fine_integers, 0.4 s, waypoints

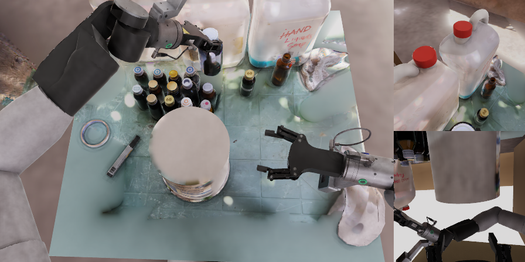R 316 -89 282, 25 96 -13, -96 27 9, 70. L 604 29 274, 47 -51 -72, -73 -68 1, 43. Camera 149 7 853, 35 8 -94, 2 -100 -8
31644,-8892,28223,-10451,14887,10218,7040,60353,2941,27352,24451,-10515,9771,4321

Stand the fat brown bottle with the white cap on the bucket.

31641,-8890,28210,-10457,14902,10221,6992,47667,5448,38820,22776,-12623,9489,0
